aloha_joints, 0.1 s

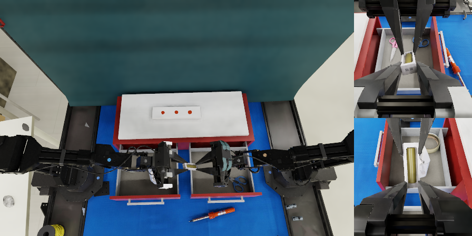R joints 1 -18 39 -3 9 3, -3 -47 239, 1 87 -50, 100 0 1, 14. L joints -1 -12 31 0 7 1, -6 2 261, 0 -90 -44, -100 0 -1, 19. Camera -158 30 1012, 41 0 -91, -2 -100 0
[-0.013, -0.202, 0.546, -0.007, 0.116, 0.013, 0.30, 0.012, -0.323, 0.686, -0.050, 0.157, 0.054, 0.22]

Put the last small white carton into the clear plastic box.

[-0.013, -0.202, 0.546, -0.011, 0.115, 0.013, 0.08, 0.012, -0.323, 0.686, -0.050, 0.157, 0.054, 0.43]
